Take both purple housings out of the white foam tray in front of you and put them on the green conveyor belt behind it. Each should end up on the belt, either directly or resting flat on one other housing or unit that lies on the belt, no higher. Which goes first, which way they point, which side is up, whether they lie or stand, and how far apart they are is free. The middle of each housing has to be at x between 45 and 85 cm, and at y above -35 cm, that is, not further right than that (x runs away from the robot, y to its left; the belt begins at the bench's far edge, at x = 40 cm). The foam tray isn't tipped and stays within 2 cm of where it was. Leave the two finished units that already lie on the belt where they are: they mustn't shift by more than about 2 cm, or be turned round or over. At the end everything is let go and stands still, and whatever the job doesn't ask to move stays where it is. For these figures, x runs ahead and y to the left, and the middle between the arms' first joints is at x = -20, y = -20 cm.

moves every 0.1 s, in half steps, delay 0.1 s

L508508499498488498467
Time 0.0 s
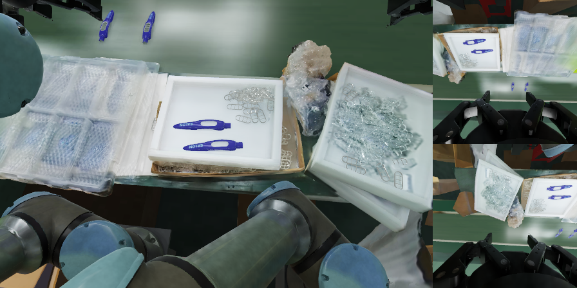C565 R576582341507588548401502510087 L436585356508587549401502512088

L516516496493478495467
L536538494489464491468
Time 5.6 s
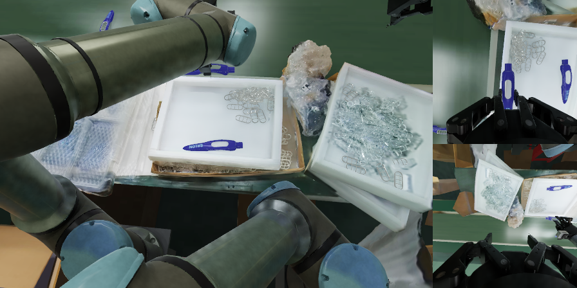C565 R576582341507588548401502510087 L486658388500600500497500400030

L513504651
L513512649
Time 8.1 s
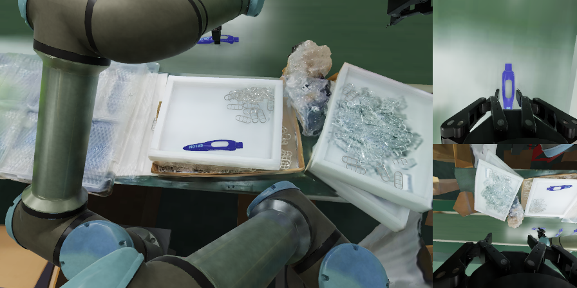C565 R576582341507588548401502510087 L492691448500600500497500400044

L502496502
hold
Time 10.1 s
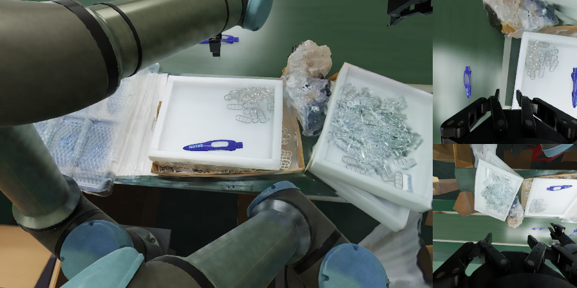C565 R576582341507588548401502510087 L493654400500600500499500400044

L502498355
L504498355
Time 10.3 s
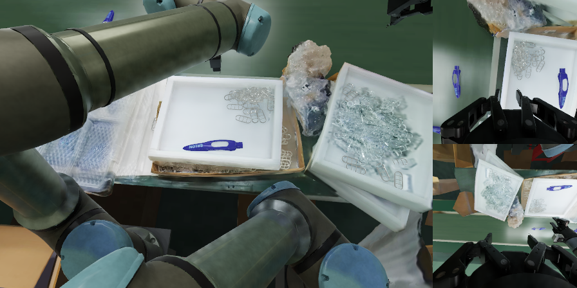C565 R576582341507588548401502510087 L493654383499600500500500400044

L502500355500498500500
L502500355
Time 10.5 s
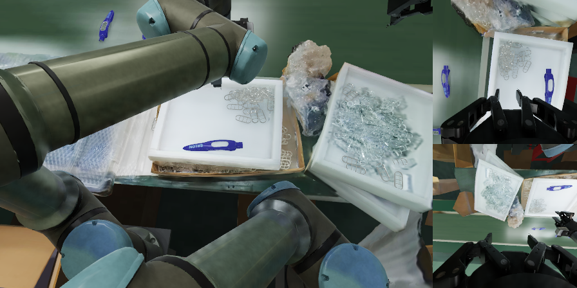C565 R576582341507588548401502510087 L493654370499600500500500400044

L502498355502496500500
L502498361
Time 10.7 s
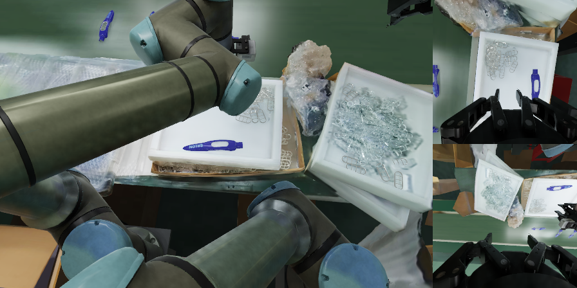C565 R576582341507588548401502510087 L493654356499600500501500400044

L501500369
L501500405
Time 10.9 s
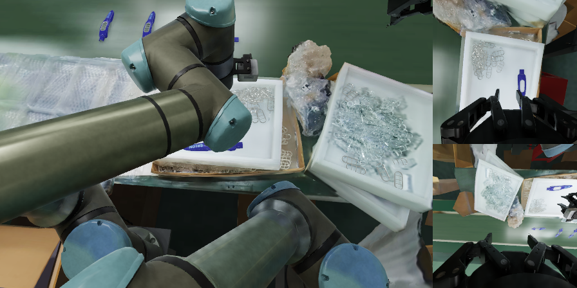C565 R576582341507588548401502510087 L494654346500600500502500400044

L499500432
L499500470
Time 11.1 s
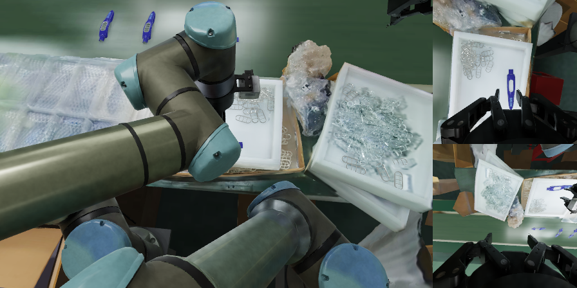C565 R576582341507588548401502510087 L494654335500600500502500400044

L499502486
hold
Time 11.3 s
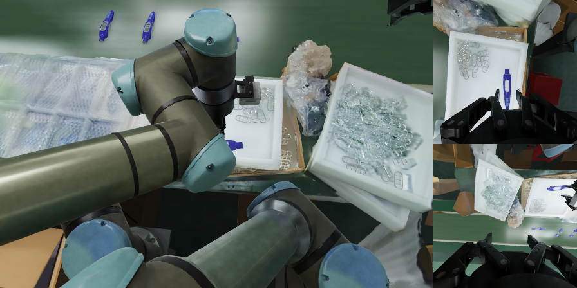C565 R576582341507588548401502510087 L494654332500600501502501400044

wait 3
L502512500
L506524501
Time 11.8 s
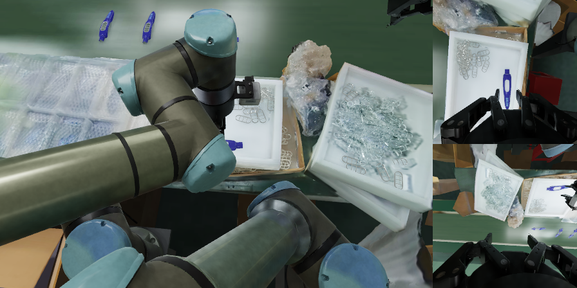C565 R576582341507588548401502510087 L494654332500600500502500400044

L508554501
L510574501
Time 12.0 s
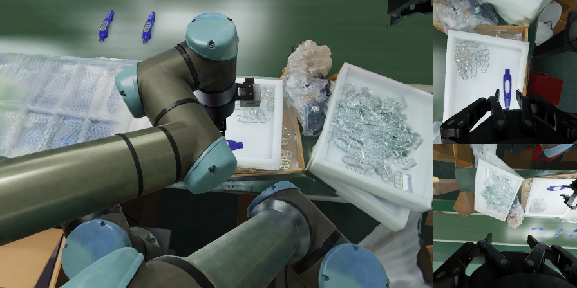C565 R576582341507588548401502510087 L494657332500600500502500400044

L506578499
L504566500
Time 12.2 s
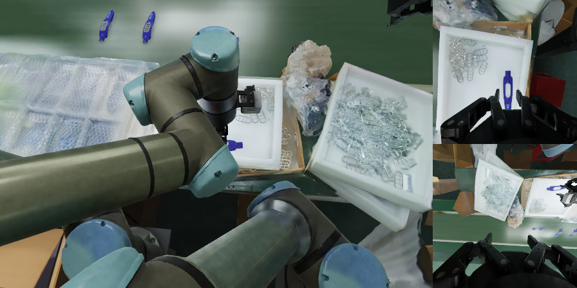C565 R576582341507588548401502510087 L495664333500600500502500400044

L500546498
L500534498
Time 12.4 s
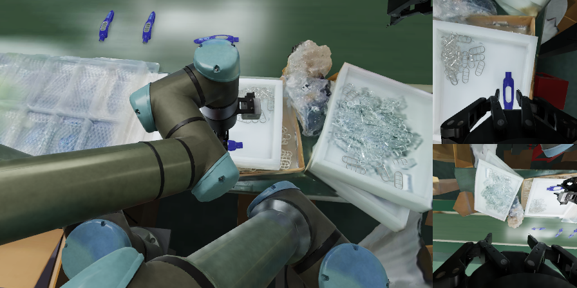C565 R576582341507588548401502510087 L495670333500600500502500400044

L500520500
L502516500
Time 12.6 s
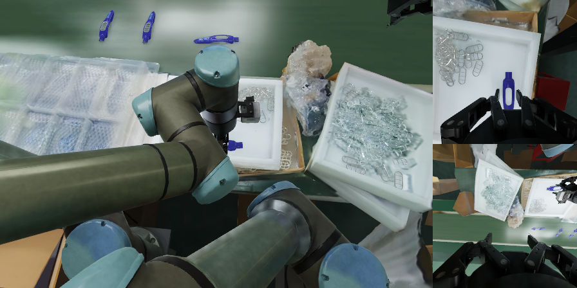C565 R576582341507588548401502510087 L495672332500600500502500400044

L500508500
L500504498
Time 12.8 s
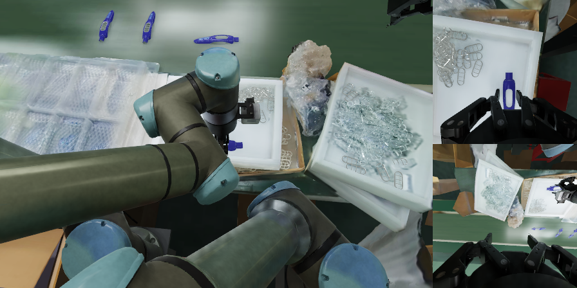C565 R576582341507588548401502510087 L495674333500600500502501400044

hold
hold
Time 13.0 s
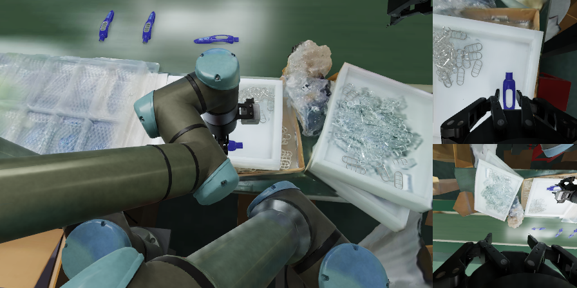C565 R576582341507588548401502510087 L495674333499600500502500400044

L500500500498498500460
L500500500498498500460
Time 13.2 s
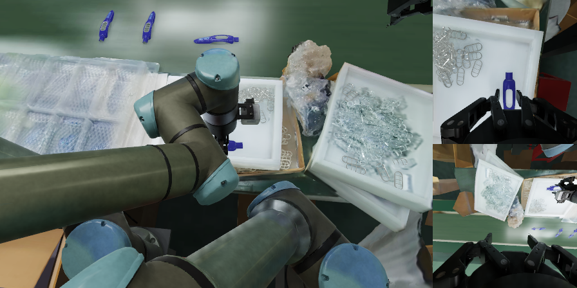C565 R576582341507588548401502510087 L495674333499600500502500400044

L500500500500500500460
L502500500500500500470
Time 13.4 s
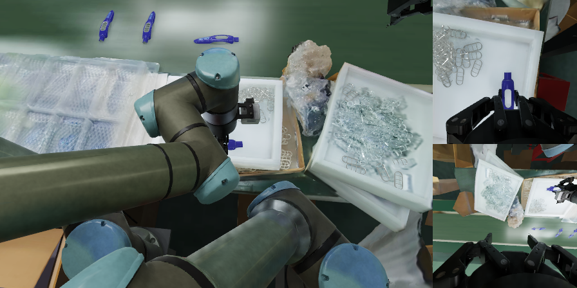C565 R576582341507588548401502510087 L495674332499600500503500400031

L500500500500500500470
L500500500500500500470
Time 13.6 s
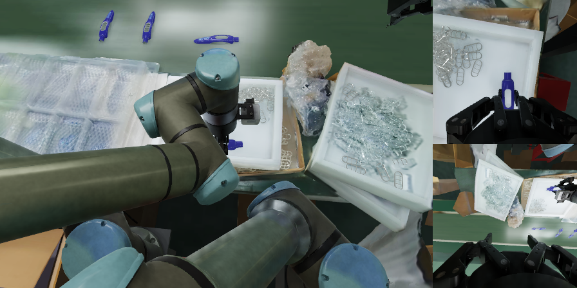C565 R576582341507588548401502510087 L495674332499600500503500400031

hold
hold
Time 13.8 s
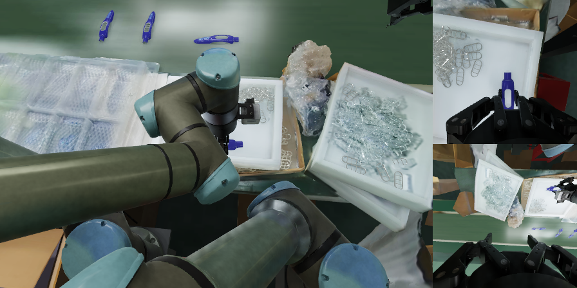C565 R576582341507588548401502510087 L495674332499600500503500400031

hold
hold
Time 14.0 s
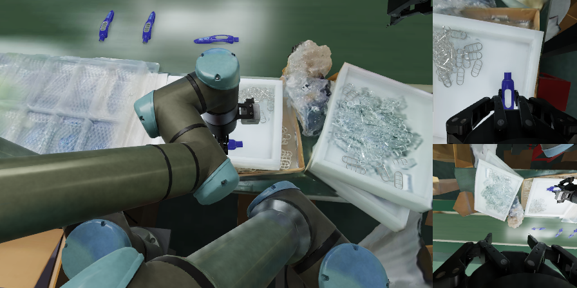C565 R576582341507588548401502510087 L495674332499600500503500400031

L500484500
L500468500
L505434526
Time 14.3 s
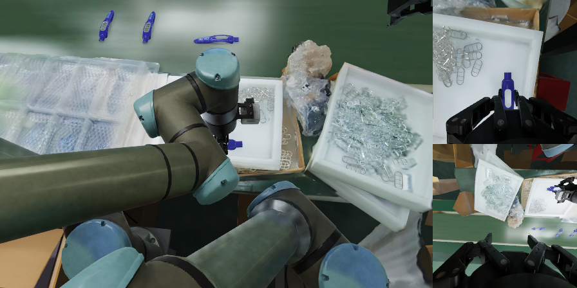C565 R576582341507588548401502510087 L495673332499600500503500400031

L507416554
L512426601
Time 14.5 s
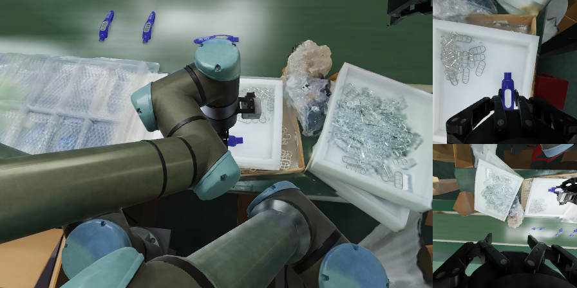C565 R576582341507588548401502510087 L496667335499600500502500400031

L513452627
L513482647
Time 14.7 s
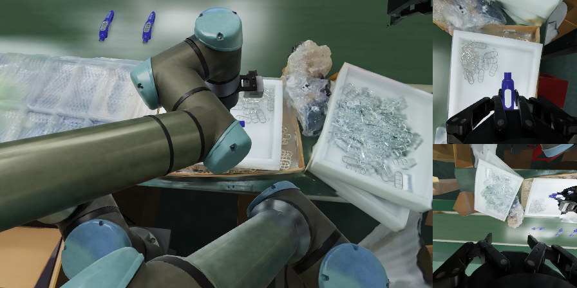C565 R576582341507588548401502510087 L497660344500600500502500400031

L513490649
L513498651
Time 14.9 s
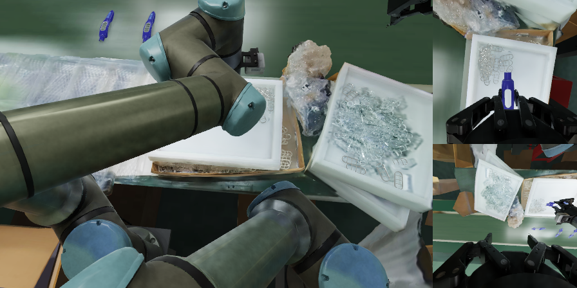C565 R576582341507588548401502510087 L498658358500600500502500400031

L515500651
L515502649
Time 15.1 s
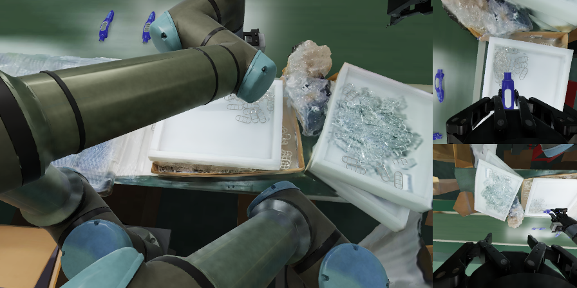C565 R576582341507588548401502510087 L500658372499600500502500400031

L515504649
L513512649
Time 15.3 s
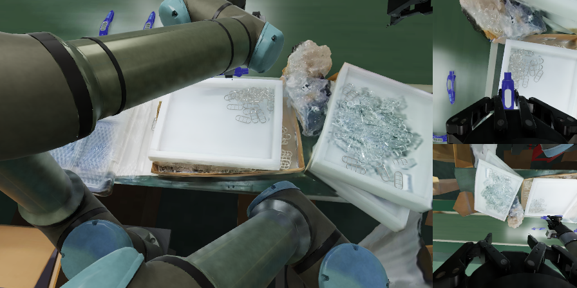C565 R576582341507588548401502510087 L501658385499600500502500400031

L513520649
L512542643
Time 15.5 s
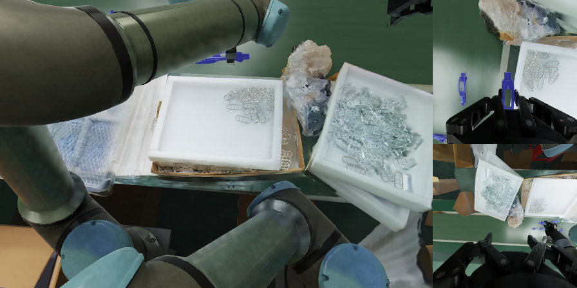C565 R576582341507588548401502510087 L503659399499600500502500400031

L514554637
L509588616
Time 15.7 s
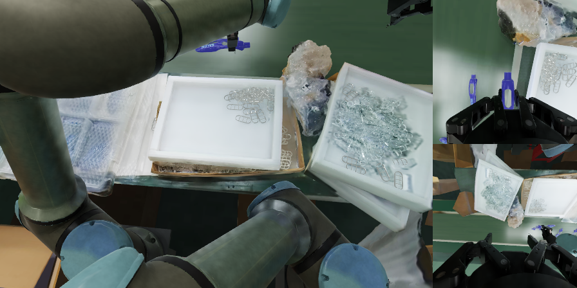C565 R576582341507588548401502510087 L504663412499600500502500400031

L508606600
L504614562
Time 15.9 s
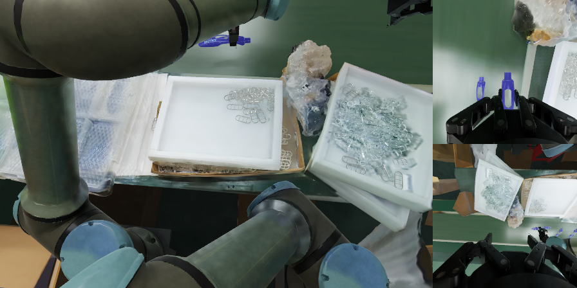C565 R576582341507588548401502510087 L505671423499600500502500400031

L504604538
L499576512
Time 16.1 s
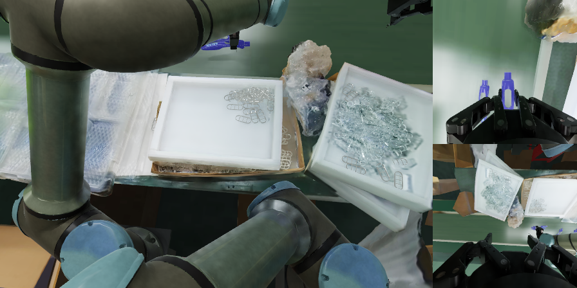C565 R576582341507588548401502510087 L506681428499600500502500400031

L496558504
L496532500
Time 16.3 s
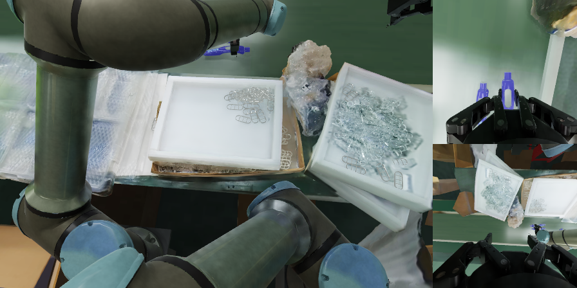C565 R576582341507588548401502510087 L506688429499600500502500400031

L498526500
L498512500
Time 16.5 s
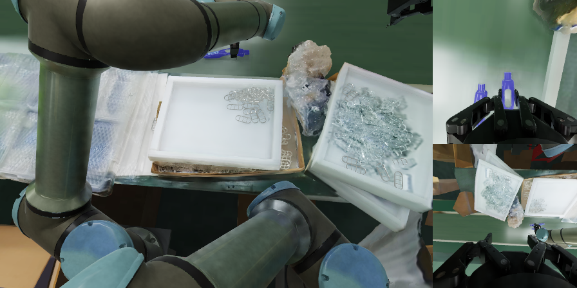C565 R576582341507588548401502510087 L506691429499600500502500400031

L498508500
hold
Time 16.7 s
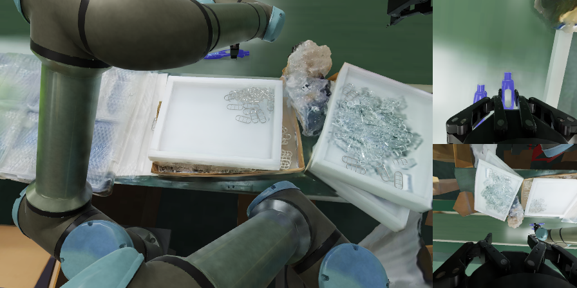C565 R576582341507588548401502510087 L506692429499600500502500400031

hold
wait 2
L498500500500498500523
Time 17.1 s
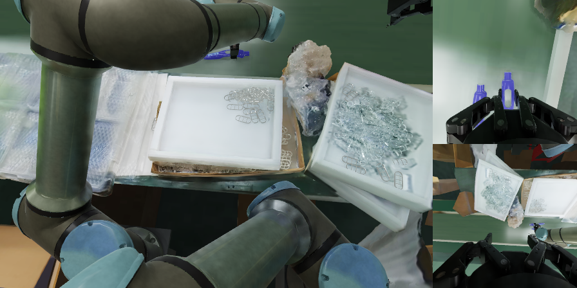C565 R576582341507588548401502510087 L506692429499600500502500400031

L498500500500500500523
L498500500500500500523
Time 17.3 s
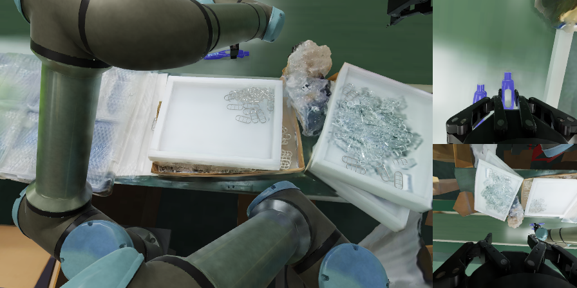C565 R576582341507588548401502510087 L506692429499600500503500400035

L500500500500500500515
hold
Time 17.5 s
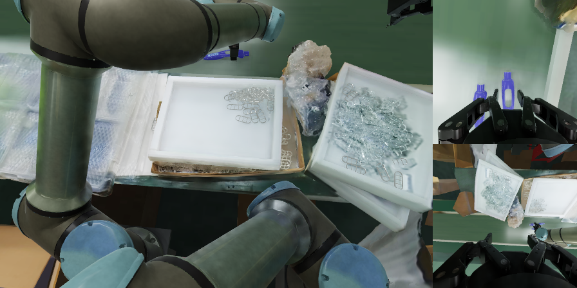C565 R576582341507588548401502510087 L506692429499600500502500400052

hold
hold
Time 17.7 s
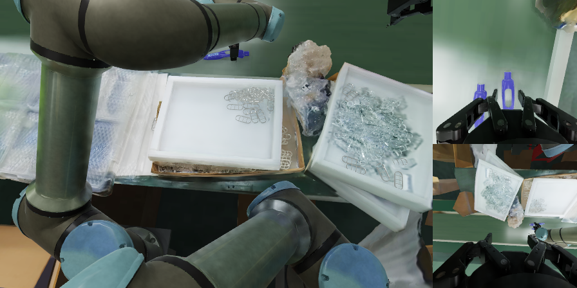C565 R576582341507588548401502510087 L506692429499600500503500400054

hold
L500484500
L500468500
L500420498
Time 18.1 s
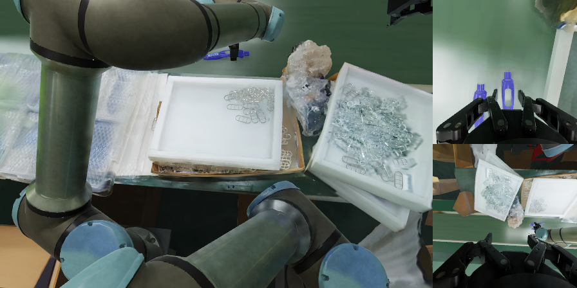C565 R576582341507588548401502510087 L506692429499600500503500400054

L502384498
L501356490
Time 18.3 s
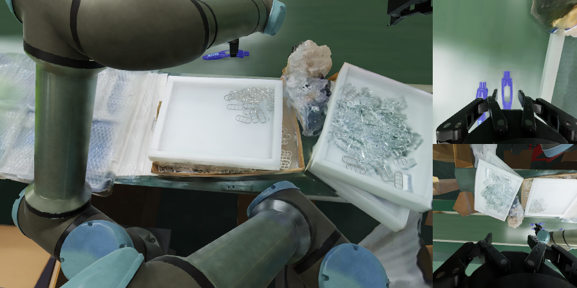C565 R576582341507588548401502510087 L505684429499600500503500400054

L501356486
L500388484
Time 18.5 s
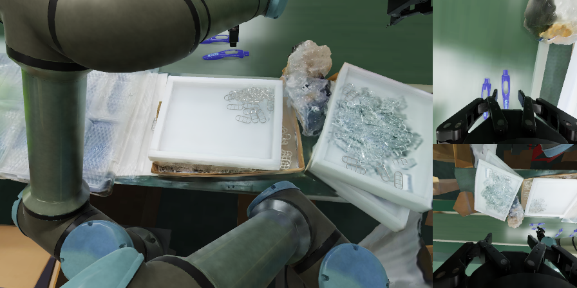C565 R576582341507588548401502510087 L505671428499600500503500400054

L501422486
L501466492
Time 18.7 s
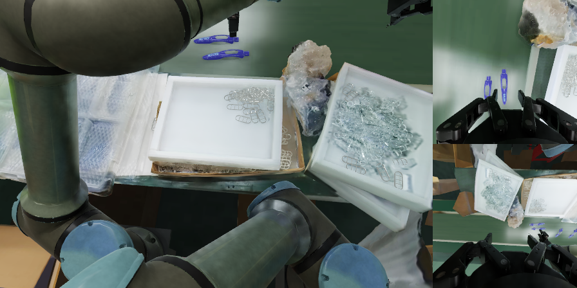C565 R576582341507588548401502510087 L505661426499600500503500400054

L502482496
L502496500
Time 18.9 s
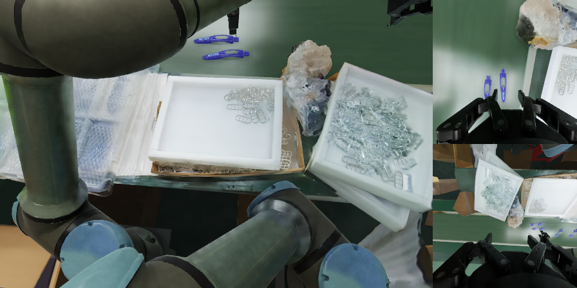C565 R576582341507588548401502510087 L505659426499600500503500400054

L502496500
L502496500
L502496500
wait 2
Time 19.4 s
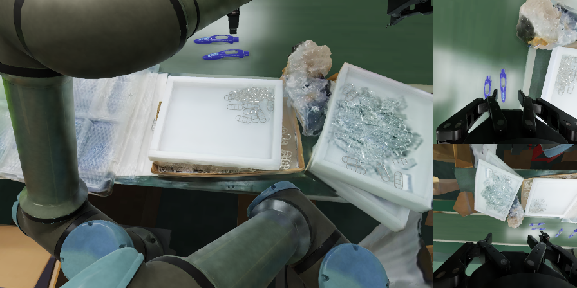C565 R576582341507588548401502510087 L505658426499600500503500400054

hold
hold
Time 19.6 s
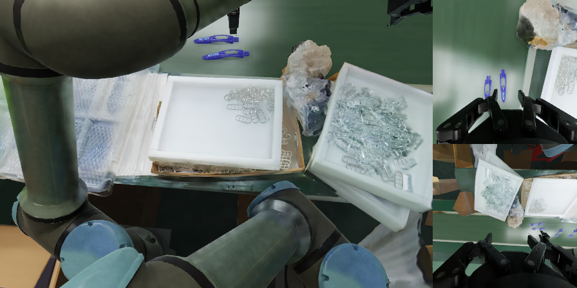C565 R576582341507588548401502510087 L505658426499600500503500400054

hold
hold
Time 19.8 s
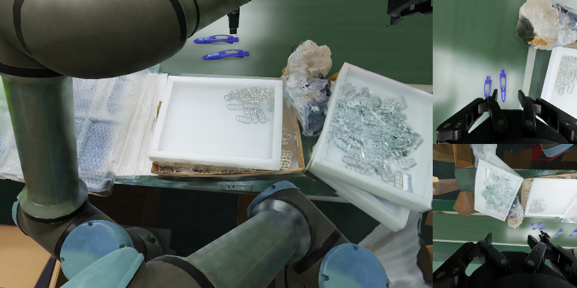C565 R576582341507588548401502510087 L505658426499600500503500400054

hold
hold
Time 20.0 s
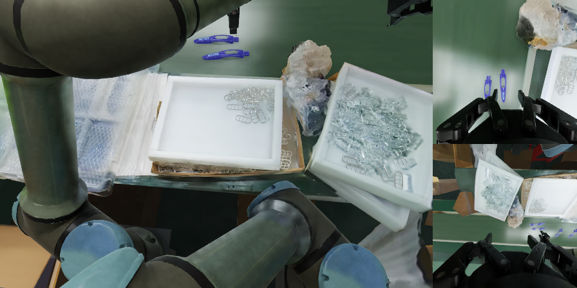C565 R576582341507588548401502510087 L505658426499600500503500400054

hold
hold
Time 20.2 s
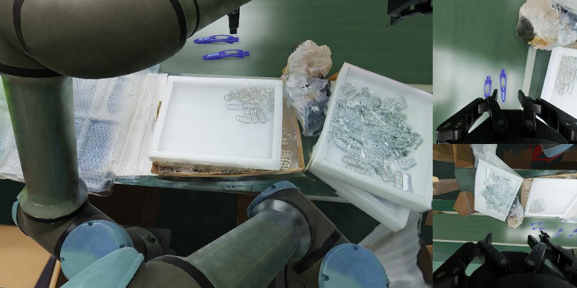C565 R576582341507588548401502510087 L505658426499600500503500400054

hold
hold
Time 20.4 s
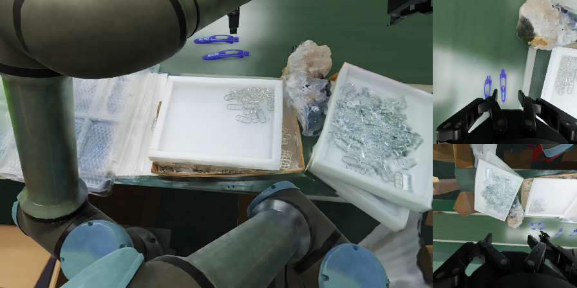C565 R576582341507588548401502510087 L505658426499600500503500400054

hold
hold
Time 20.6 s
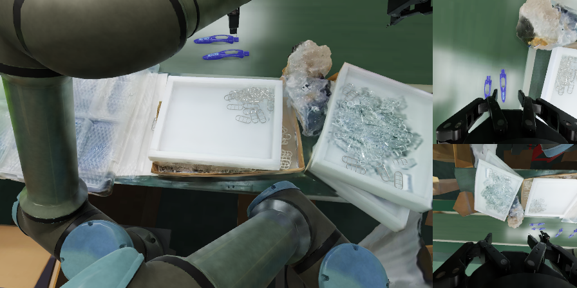C565 R576582341507588548401502510087 L505658426499600500503500400054

done
